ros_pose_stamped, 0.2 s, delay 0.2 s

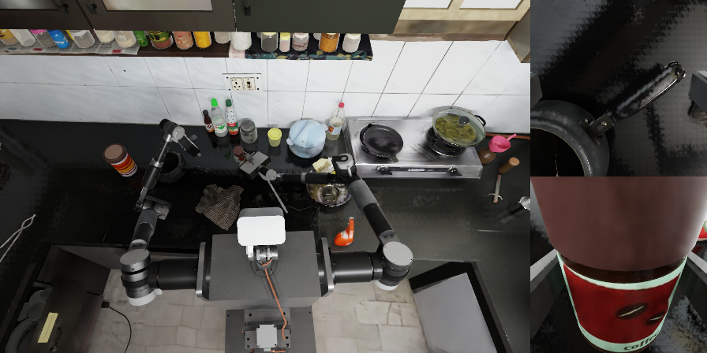R 682 122 97, 69 67 -27, 70 -71 0, 51. L 655 341 209, 26 -15 -95, -76 -65 -10, 75. Camera -177 -12 1358, 50 0 -87, -3 -100 -2
right_pose: {position: {x: 0.6819, y: 0.1218, z: 0.0970}, orientation: {x: -0.736, y: -0.302, z: -0.562, w: 0.227}}
right_gripper: {position: 0.0510}
left_pose: {position: {x: 0.6555, y: 0.3411, z: 0.2090}, orientation: {x: 0.895, y: -0.420, z: 0.150, w: 0.013}}
left_gripper: {position: 0.0747}

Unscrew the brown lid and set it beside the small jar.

right_pose: {position: {x: 0.6842, y: 0.1417, z: 0.0546}, orientation: {x: -0.721, y: -0.338, z: -0.549, w: 0.254}}
right_gripper: {position: 0.0109}
left_pose: {position: {x: 0.6723, y: 0.2315, z: 0.1931}, orientation: {x: 0.802, y: -0.593, z: 0.067, w: 0.006}}
